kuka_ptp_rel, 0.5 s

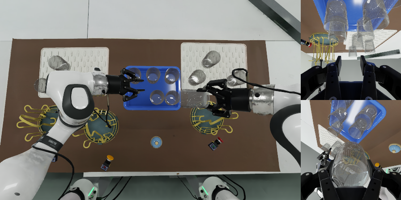R joints -1 -13 4 -122 50 113 44, 517 -204 309, 13 70 -71, -82 -33 -47, 69. L joints -12 10 -14 -110 -66 131 -74, 588 27 221, 9 -82 -57, 100 9 4, 41. Camera 449 -1 856, 12 -2 -99, -1 -100 2

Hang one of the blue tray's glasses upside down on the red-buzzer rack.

R: PTP_REL {A1 -1.77, A2 -1.25, A3 5.49, A4 3.94, A5 -17.70, A6 -6.59, A7 22.99}
R: GRIP(28.7)
L: PTP_REL {A1 -3.49, A2 3.70, A3 3.66, A4 3.93, A5 17.58, A6 1.67, A7 -11.90}
L: GRIP(40.2)
